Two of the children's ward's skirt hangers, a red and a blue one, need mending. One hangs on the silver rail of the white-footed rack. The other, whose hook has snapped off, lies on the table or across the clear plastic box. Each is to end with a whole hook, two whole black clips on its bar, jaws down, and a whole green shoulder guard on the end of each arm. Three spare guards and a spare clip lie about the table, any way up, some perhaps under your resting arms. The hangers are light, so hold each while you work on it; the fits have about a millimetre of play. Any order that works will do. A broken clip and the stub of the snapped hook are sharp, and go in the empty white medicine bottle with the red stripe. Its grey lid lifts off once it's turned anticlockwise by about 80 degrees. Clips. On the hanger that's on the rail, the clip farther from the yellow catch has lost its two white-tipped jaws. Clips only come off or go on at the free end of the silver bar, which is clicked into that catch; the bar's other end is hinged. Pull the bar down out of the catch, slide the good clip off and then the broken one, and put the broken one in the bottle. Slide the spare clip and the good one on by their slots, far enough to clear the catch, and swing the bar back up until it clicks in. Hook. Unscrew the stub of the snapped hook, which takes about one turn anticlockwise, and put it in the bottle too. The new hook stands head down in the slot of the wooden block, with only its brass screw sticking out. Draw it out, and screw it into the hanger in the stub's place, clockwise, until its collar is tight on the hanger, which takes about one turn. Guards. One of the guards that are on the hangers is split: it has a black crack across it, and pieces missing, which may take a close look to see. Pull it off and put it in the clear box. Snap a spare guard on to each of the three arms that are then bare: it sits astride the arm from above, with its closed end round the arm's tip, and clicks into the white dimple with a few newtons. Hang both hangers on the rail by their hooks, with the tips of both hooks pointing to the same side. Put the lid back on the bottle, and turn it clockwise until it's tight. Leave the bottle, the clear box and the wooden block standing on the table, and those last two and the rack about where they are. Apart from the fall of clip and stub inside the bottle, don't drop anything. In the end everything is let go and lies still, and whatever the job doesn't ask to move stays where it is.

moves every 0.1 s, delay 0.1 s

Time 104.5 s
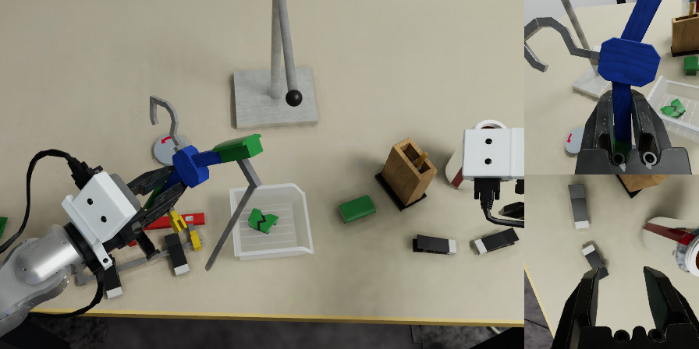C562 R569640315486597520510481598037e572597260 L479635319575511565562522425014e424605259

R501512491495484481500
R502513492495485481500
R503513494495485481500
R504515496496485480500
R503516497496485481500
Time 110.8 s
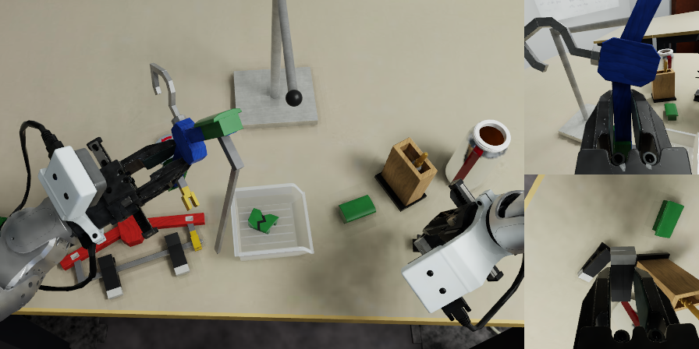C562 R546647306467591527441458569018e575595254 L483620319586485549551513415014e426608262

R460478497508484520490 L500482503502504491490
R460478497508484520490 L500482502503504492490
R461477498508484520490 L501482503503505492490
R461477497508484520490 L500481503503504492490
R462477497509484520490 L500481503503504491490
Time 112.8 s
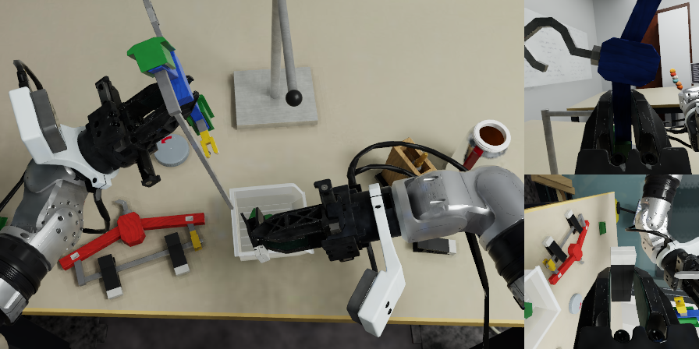C562 R499625297404526491473404507018e563610269 L485598321581447525533506406014e435618269

R492481500502498506490 L501493500
R492479500502498506490 L501492499502502499490
R492479500502498506490 L501494499
R494484500501498505490 L502495499
R495487500501499505490 L502496499
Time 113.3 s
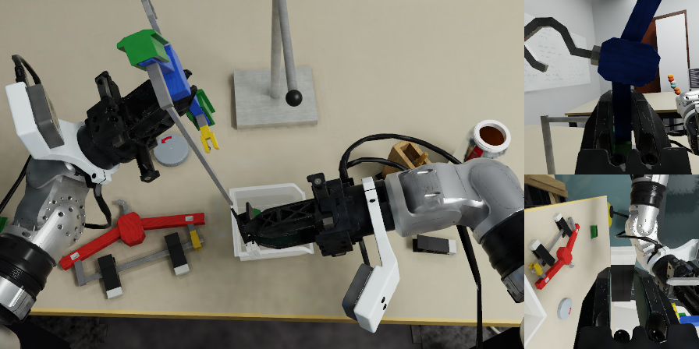C562 R497623297404524489475403505018e562610271 L485596322580445524532506405014e436619269

R496488500501499505490 L502497499
R497488500501499504490 L502497499
R497488500501499504490 L502497499
R497489500501500504490 L501497499
R498490500501500503490 L501498499
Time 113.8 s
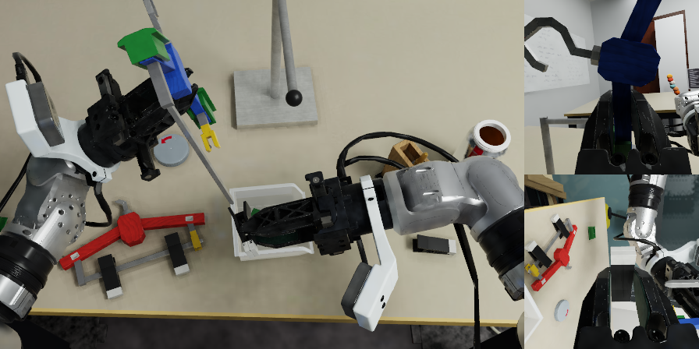C562 R496621297403522489477403505018e561610271 L486596322580445523531507405014e436619269

R498492500
R500496500
hold
hold
hold
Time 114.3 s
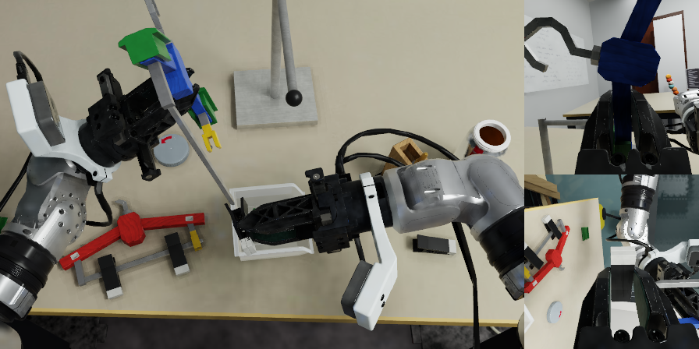C562 R496620297403520489479402504018e562609271 L486596321581445522531507405014e436619269

hold
R500498500
R500496500
R499495500
R499496499
R499496499498500500490
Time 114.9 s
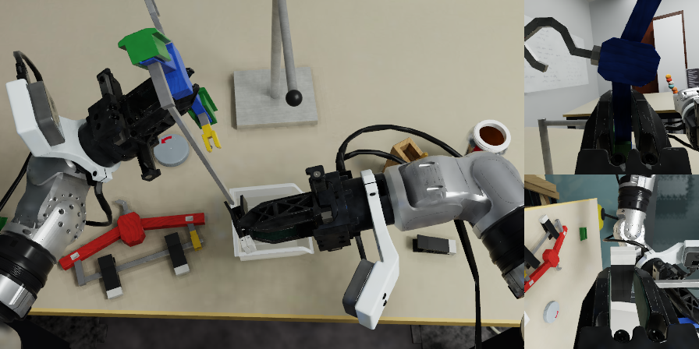C562 R496618297403520488479402504018e562608271 L486596321581445522531507405014e436619269

R500496499
R499496500
R499496500
R499495500
R499495500
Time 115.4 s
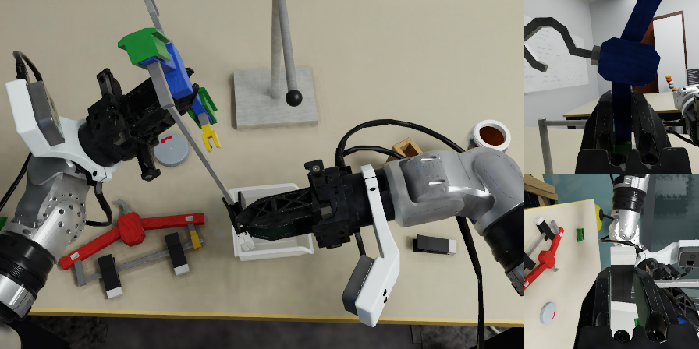C562 R495615296403520488479402505018e562606271 L486595321581445522531507405014e436619269

R499496500
R499496500
R499495500
R498494500
R498494500
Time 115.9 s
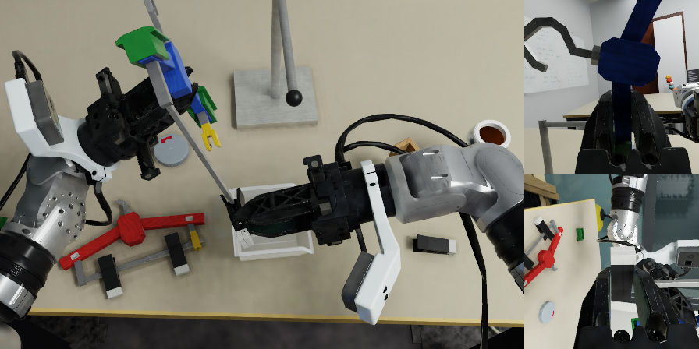C562 R495614297403522488477403505018e562605271 L486595321580445522531507405014e436619269

R498495500
R499495500 L501502500
R499495500 L501502500
R499495500
R499496501
R499496501
R499496501
R499496500
R499496500
R499497500
R499497500
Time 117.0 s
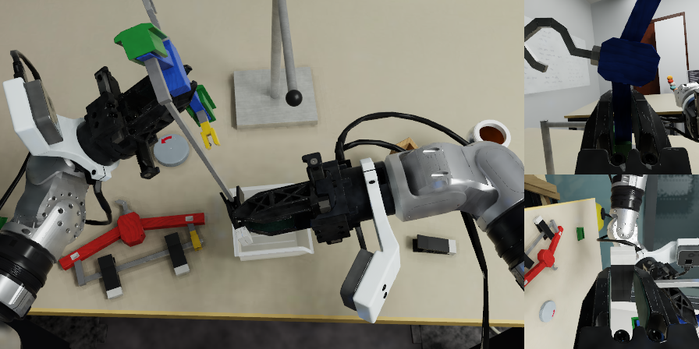C562 R495613297403522489477403506018e562605271 L485595322580444523532507405014e436619269

R499498500
R499498500
R499498500
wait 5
R500502499
R501505499
R502507499
R502508499
R502505499500499498490
R502502498499498497490
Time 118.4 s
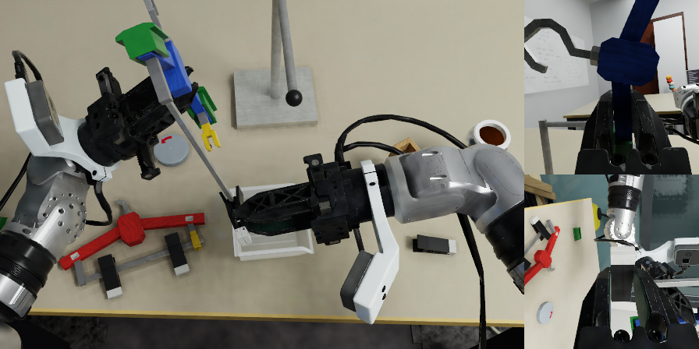C562 R495613297403519489480402505018e562605271 L486595321580444522531507405014e436619269

R502502498498498497490
R502502498498499498490
R502502498
R502503499
R502503499
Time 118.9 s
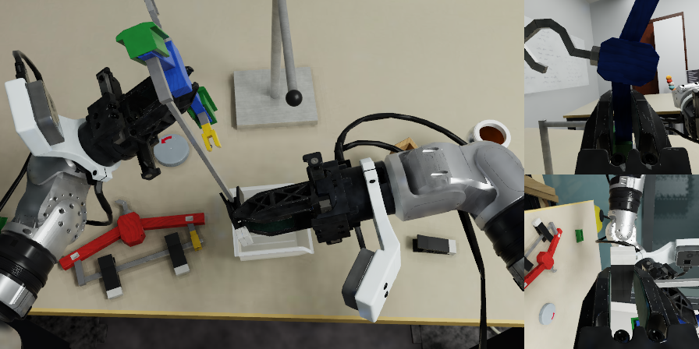C562 R495613297403521488478403507018e562605272 L486595321580444522531507405014e436619269

R502503499
R501503499
R501502499
R501502500
R501502500
hold
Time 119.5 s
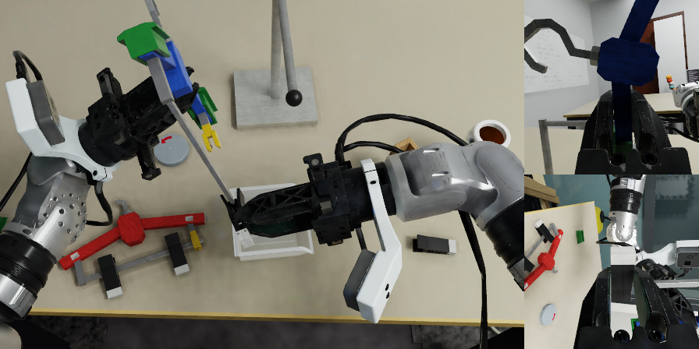C562 R496613296403521487478403507018e562605272 L486595321580445522531507405014e436619269

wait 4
R501503500
R501505500499501499490
R501503500
R500501500
R499499500
R499497500
R498495500
R498493501
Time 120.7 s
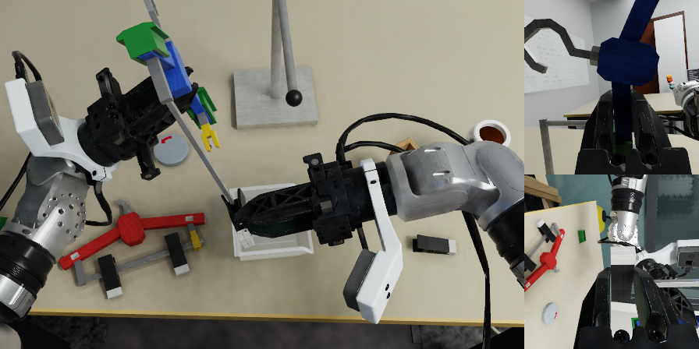C562 R495613296403523487476403507018e562604271 L486595322580445523531507405014e436619269

R498494501
R498494500
R499495500
R499495500
R499495500
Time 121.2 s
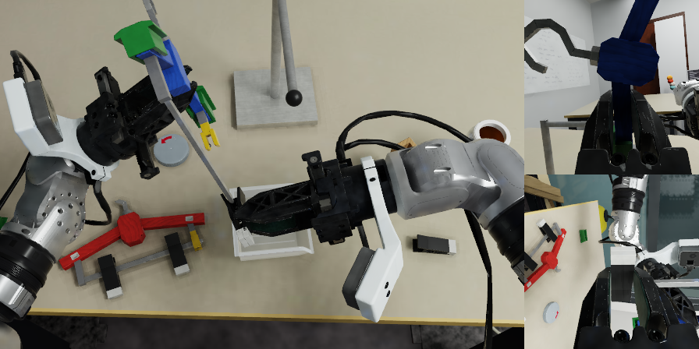C562 R495613297404523488476403508018e562603272 L485595322580444523532507405014e436619269

R498495500
R499496500
R499496500
R499496500
R499496500
R499497500
R499497500
R499498500
L501502499
L501502499
R500502500 L501502499
R501505499 L501502500
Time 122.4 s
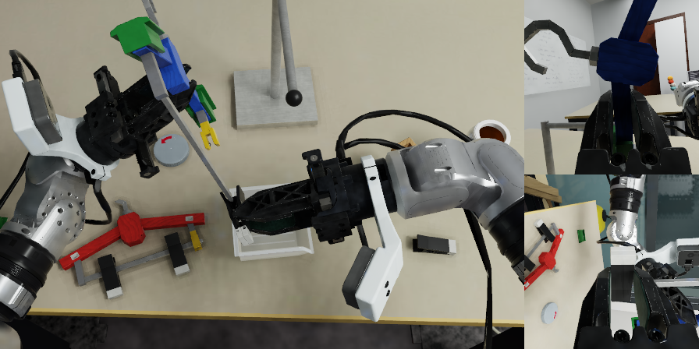C562 R495612297403523488476403508018e562603272 L485594322580444523532507405014e436619269

R502508499 L501502500
R502509499 L501503499
R501507498499499497490 L501503499
R501504498498499497490 L500502500
R501504498498499497490 L500502500
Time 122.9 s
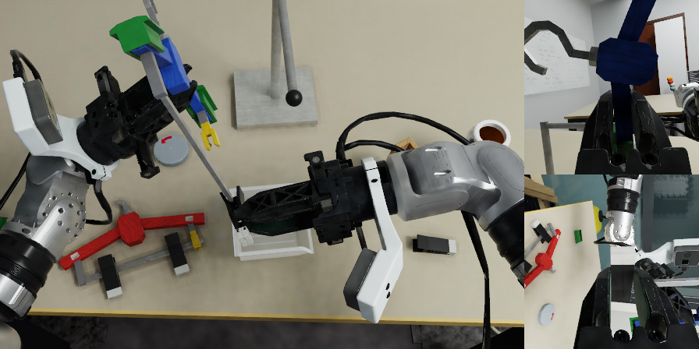C562 R495612296403521487478403508018e562604271 L485595321580444522531507405015e436619269

R501504499 L500502500
R501504499
R501504499
R501504499
R501504499
R501504499
R501504499
R501503500
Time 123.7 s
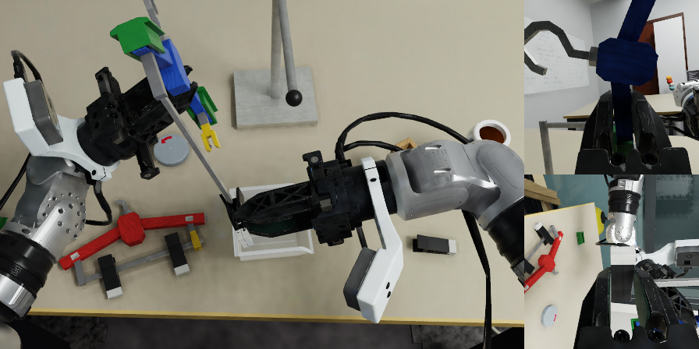C562 R495612296403522487477403509017e562603272 L486595321580444522531507405015e436619269

R501502500
R501502500
hold
hold
R501503500499502500490
R501504499
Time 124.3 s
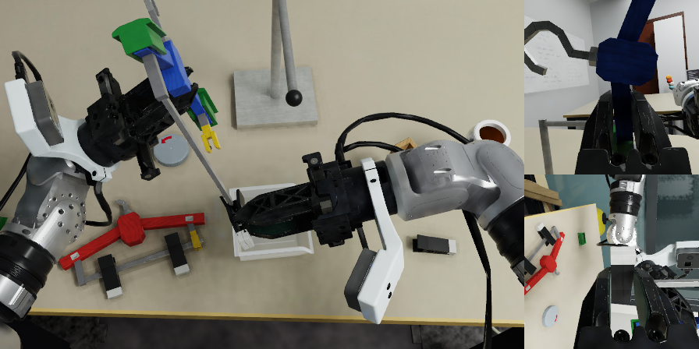C562 R495613296403522486476403509017e562603271 L486595321580445522531507405015e436619269

R500503499499502499490
R500503499
R500501500
R500499500
R499497500
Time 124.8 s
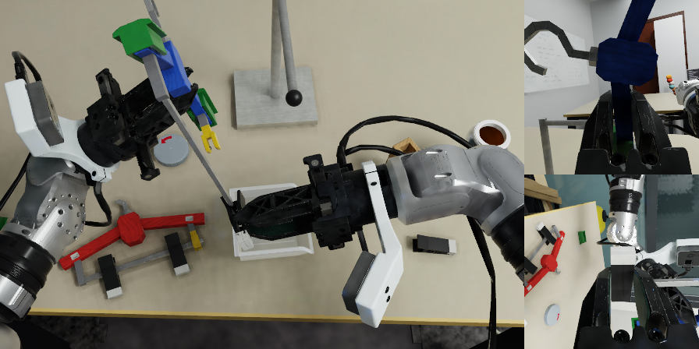C562 R495613296403523488476403510017e563603271 L486595321580445522531507405015e436619269

R499496500
R498494501
R498493501
R498494500
R499494500
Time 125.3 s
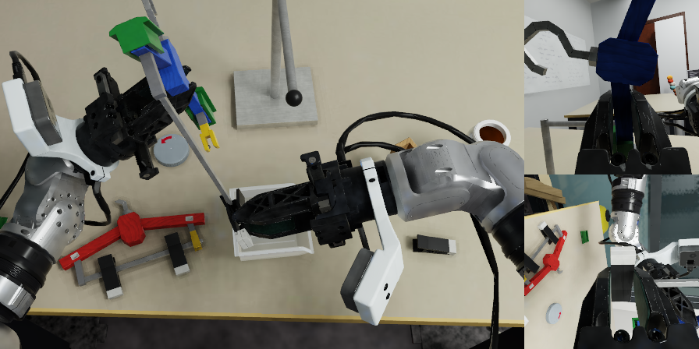C562 R495612296404525488474404510017e563602271 L485595322580444523532507405015e436619269

R499495500
R499495500
R499495500
R499495500
R499495500
R499496500
R499496500 L501502500
R499497500 L502502500
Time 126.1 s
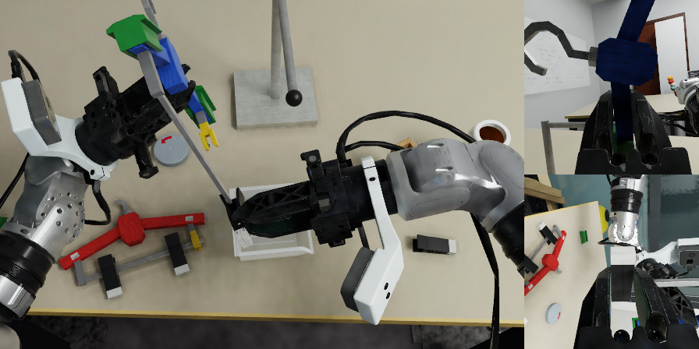C562 R495611296404524488475404510017e563602271 L485594322580444523532507405015e436619269

R499497500 L502502500
R499498500 L502502499
L502503499
R500502500 L502503499
R501505500 L502503499
R502508499 L502503499
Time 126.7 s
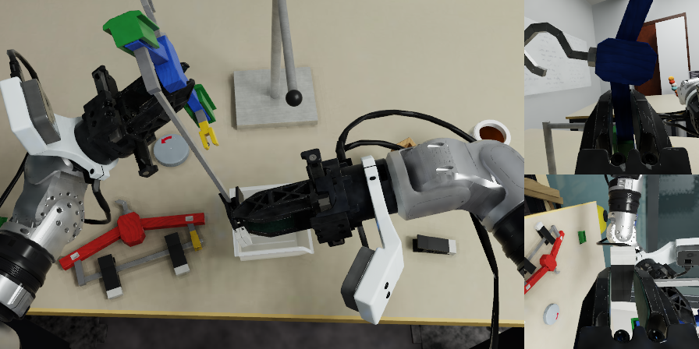C562 R495611296403522488476403510017e563602271 L485594322579444523533507406015e436619269

R502510500 L502503499
R501508501 L502503499
R500506503 L502503499
R500505503 L502503499
R500505502 L502503499
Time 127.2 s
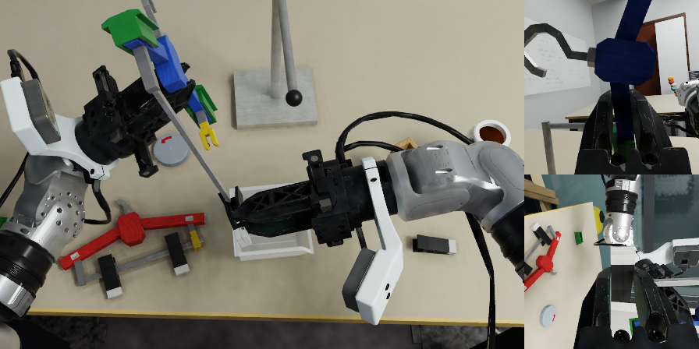C562 R495611296403522488477403509017e563603271 L485594322580444523532507406015e436619269

R500505501 L502503499
R500505501 L502503499
R500505500 L502503499
R500505500 L502503500
R500505500 L501503500
R501505500 L501503500
R501504500 L501502499
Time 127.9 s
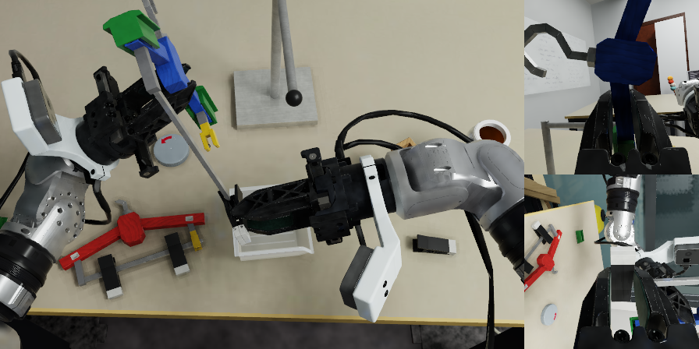C562 R495611296403522488477403510017e562603271 L485595322580444523532507405015e436619269

R501503500
R501503500
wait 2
R500503499500501500490
R501504498499502500490
R501503499
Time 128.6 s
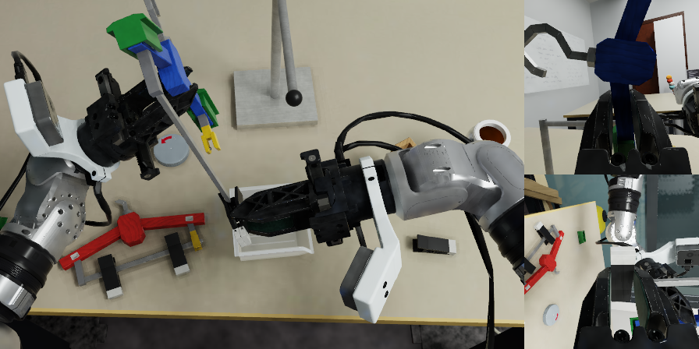C562 R495612296403522489477403511017e563603271 L486595321580445522531507405015e436619269

R501502498500502499490
R500501499
R500499500
R499497500
R499496500
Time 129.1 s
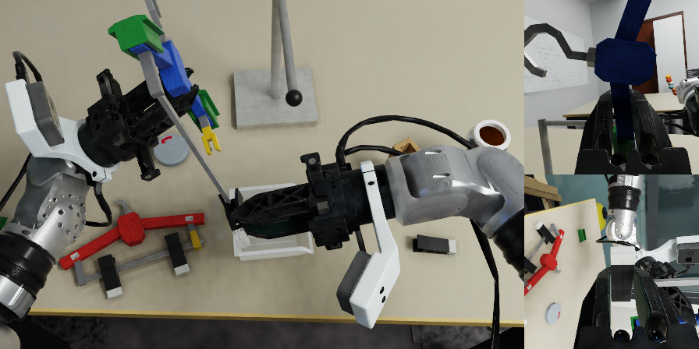C562 R495612296403523490476404511017e563602270 L486595321580445522531507405015e436619269

R499494500
R498493500
R499493500
R499494500
R499495499
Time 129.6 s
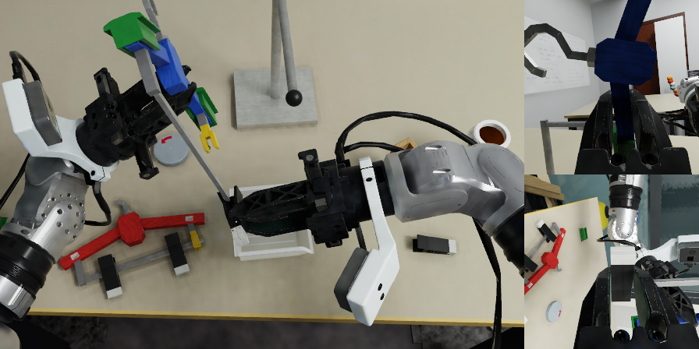C562 R494611296404525490474404512017e563602270 L485595321580444523532507405015e436619269

R499495499
R499495499
R499495499
R499495499
R499495499
R499495499
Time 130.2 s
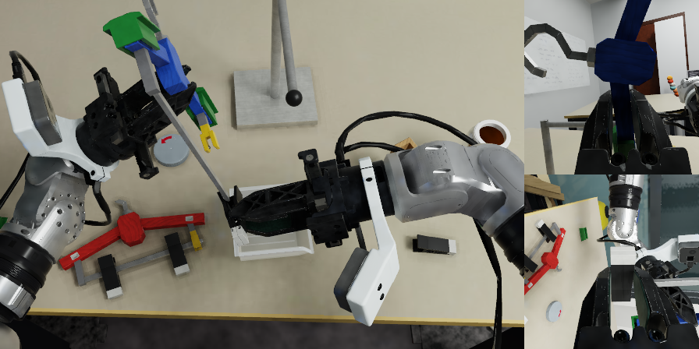C562 R494611296404525491474404512017e563602270 L485595321580444523532507405015e436619269

R499496499
R499497500 L501502500
R500498500 L501502500
L501503500
L502503500
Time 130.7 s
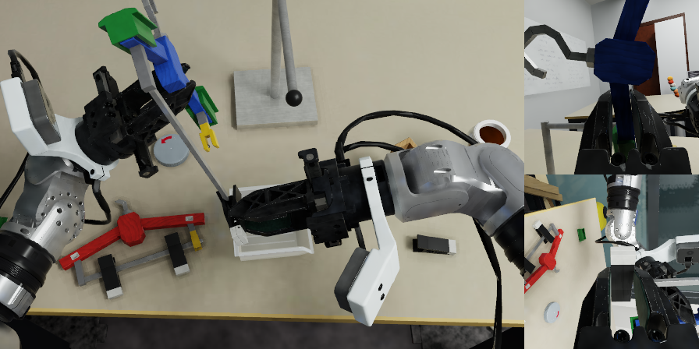C562 R494611296403524490475404511017e563601270 L485594322580444523532507405016e436619269

L502503500
L502503500
L502503499
L502503499
R501503500 L502504499
R501506500 L502504499
R502509499 L502504499
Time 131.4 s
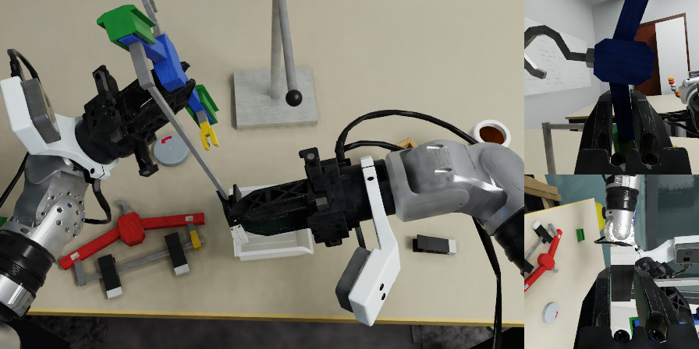C562 R494610296403523490476403511017e563602270 L485594322579444523532507406016e436619269

R502510500 L502504499
R501507501501500497490 L502504499
R500505503501500496490 L501504499
R500505503501500496490 L501504499
R500505502 L502504499
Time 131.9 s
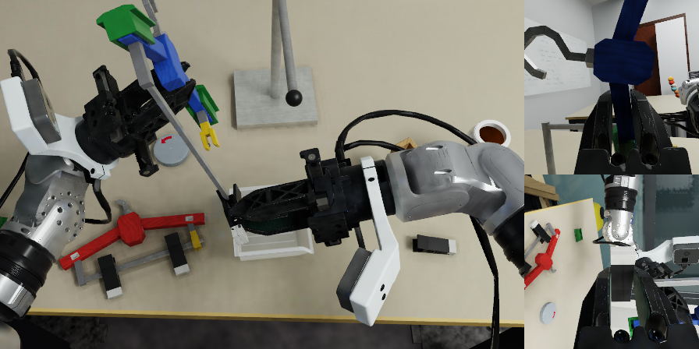C562 R494610296403523490476403510017e563602271 L485594322579444523532507406016e436619269

R501505501 L502504499
R501505500 L502504499
R501505500 L502504499
R501505500 L502504499
R501505500 L502504499
R501504500 L502504499
R501504500 L502503499
R501503501 L501503499
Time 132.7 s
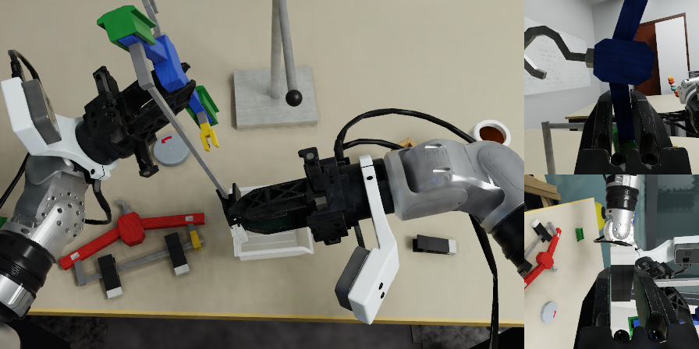C562 R494611296403523490476403510017e563602271 L485595322580444523532507405016e436619269

R501502501 L501502499
R501502501
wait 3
R500503500
R501504501499501499490
R500502501
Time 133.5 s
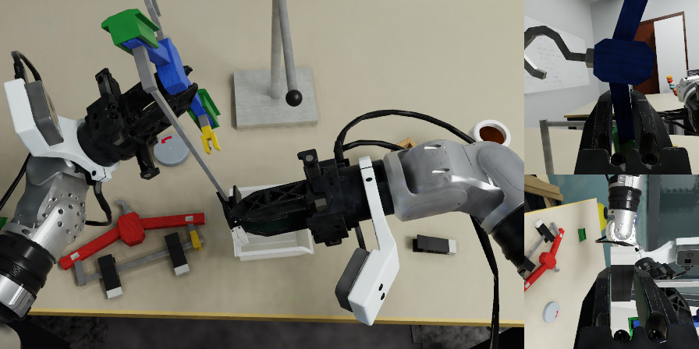C562 R494611296404524490475404509017e563602271 L486595321580445522531507405016e436619269

R500499502
R499497502
R499494502
R498492501
R498491501
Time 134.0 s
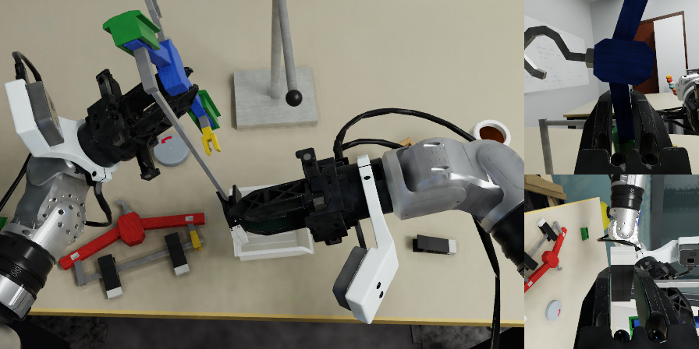C562 R494611297404527490472404510017e563601271 L486595321580445522531507405016e436619269

R498491501
R499492500
R499492500500500503490
R499493500500500503490
R499493500500500503490
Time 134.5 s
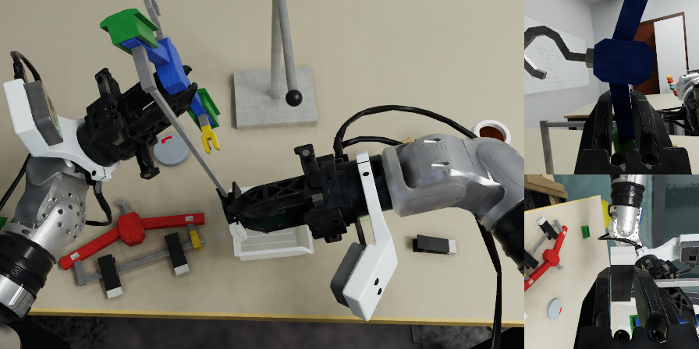C562 R494611297404527491472405511017e563601271 L485595321580444522531507405016e436619269

R499493500500500503490
R499493500500500503490
R499494500
R499495500
R499496500 L501502500
R499496500 L501503501
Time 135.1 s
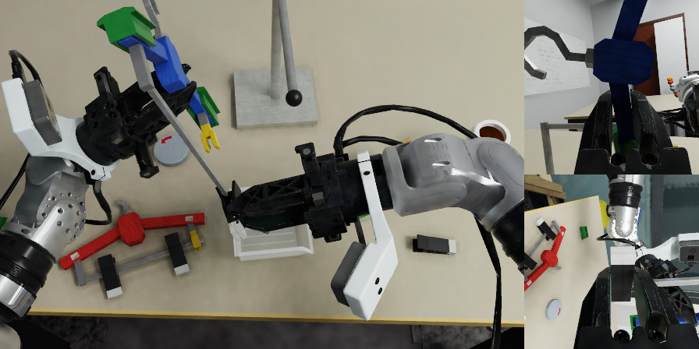C562 R494610297404526491473404512017e563601271 L485594321580444522532507405016e436619269

R499497500 L501503500
R499498500 L501503500
L501504500
L501504500
L501504500
L502504500
R501503500 L502504500
R502506499 L502504500
R502507499 L502504500
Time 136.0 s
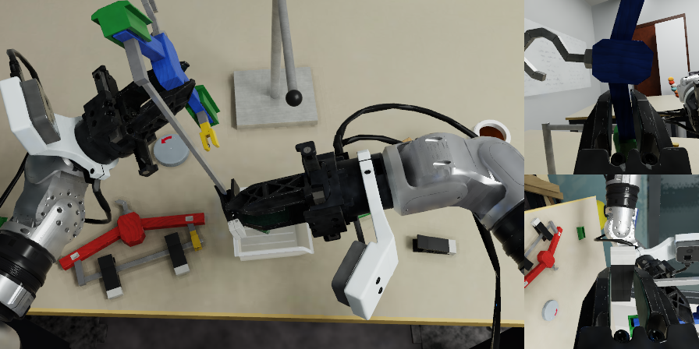C562 R494609297403524491475404511017e563601271 L485594322579443523532507406016e436619269

R502510501501500499490 L502505500
R502513502502501498490 L502505500
R502513502501500497490 L501505500
R501514504503501496490 L502504500e502507498
R501515506504501496490 L501504500e502507498
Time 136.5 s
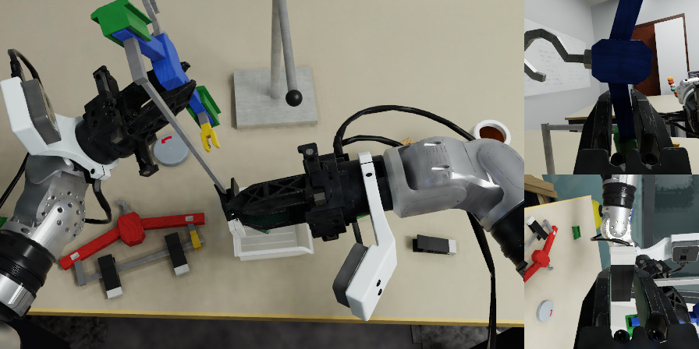C562 R494610297403522491477403508017e562602271 L485594321579444522532507405016e436619269

R501514505504501496490 L501503500
R501512503502501496490 L500502501
R502512501500501495490 L501502501
R502512500499501496490 L501503501
R502512499499500496490 L501503500
